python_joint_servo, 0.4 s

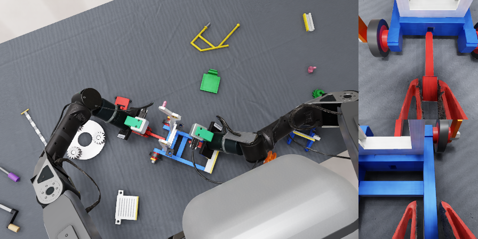R joints -5 144 -46 -85 -69 58, 328 -45 29, 52 49 -70, 68 -73 -1, 24. L joints -18 164 -126 -30 81 108, 421 94 26, -52 -48 -71, -67 74 0, 14. Camera 217 68 923, 21 -10 -97, -44 -90 0
right.servo_j([-0.096, 2.507, -0.810, -1.483, -1.204, 1.016])
right.gripper.move(0.024)
left.servo_j([-0.316, 2.870, -2.202, -0.520, 1.408, 1.878])
left.gripper.move(0.014)

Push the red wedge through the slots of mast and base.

right.servo_j([-0.099, 2.519, -0.834, -1.488, -1.193, 1.011])
left.gripper.move(0.000)
